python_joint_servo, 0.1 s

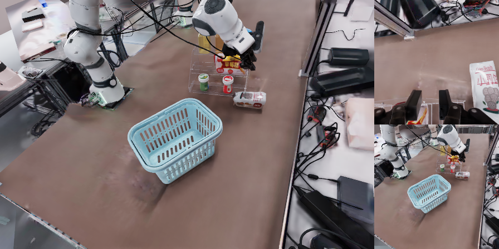R joints 20 29 -9 -98 47 143 -23, 737 228 207, 31 46 -83, 13 -89 -44, 24. Camera 878 -606 743, -37 56 -74, 90 42 -13
arm.servo_j([0.348, 0.498, -0.149, -1.709, 0.816, 2.502, -0.401])
arm.gripper.move(0.024)

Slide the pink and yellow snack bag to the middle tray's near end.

arm.servo_j([0.399, 0.503, -0.150, -1.697, 0.779, 2.524, -0.326])
arm.gripper.move(0.000)
